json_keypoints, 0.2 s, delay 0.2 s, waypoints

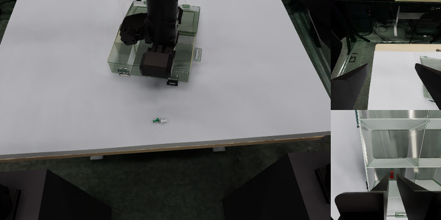R 303 -5 23, 0 -1 -100, 97 -23 0, 14. L 357 315 289, 78 1 -62, 1 -100 0, 86. Camera -67 17 454, 49 -3 -87, -7 -100 0
{"right": {"points": [303.8, -3.9, 143.1, 287.1, -1.0, 23.1, 319.8, -8.9, 23.1]}, "left": {"points": [262.9, 314.4, 363.6, 357.3, 262.2, 289.0, 356.6, 368.2, 289.2]}}

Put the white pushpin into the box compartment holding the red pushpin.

{"right": {"points": [304.7, -3.0, 164.1, 287.3, 0.1, 44.1, 321.4, -8.1, 44.1]}, "left": {"points": [262.6, 314.4, 363.9, 357.1, 262.2, 289.4, 356.5, 368.2, 289.6]}}
